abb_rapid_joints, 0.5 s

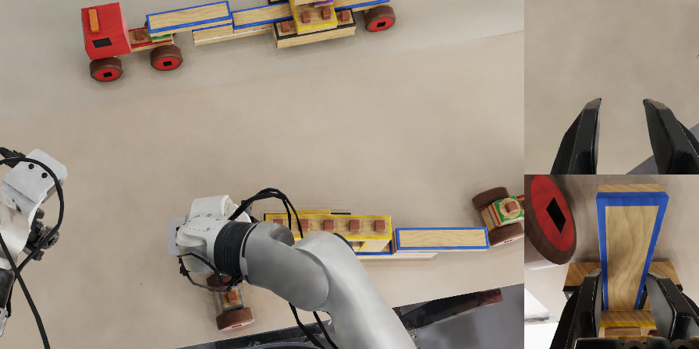R joints -118 3 116 34 76 67 44, 259 9 36, -2 -31 -95, 100 -7 0, 31. L joints -107 81 -98 12 -44 60 -64, 288 282 123, 13 -11 -99, -65 -76 0, 30. Camera 70 17 929, 31 -3 -95, -10 -100 0
T_ROB_R: MoveAbsJ [-117.6,3.2,115.6,33.7,75.9,66.6,44.3], vmax, fine, tool0;
T_ROB_R: g_MoveTo 31.2;
T_ROB_L: MoveAbsJ [-106.6,81.3,-97.9,11.6,-44.1,60.5,-63.9], vmax, fine, tool0;
T_ROB_L: g_MoveTo 30.4;

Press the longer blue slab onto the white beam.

T_ROB_R: MoveAbsJ [-122.8,-9.6,108.5,20.9,81.6,66.8,37.2], vmax, fine, tool0;
T_ROB_R: g_MoveTo 0.0;
T_ROB_L: g_MoveTo 29.3;
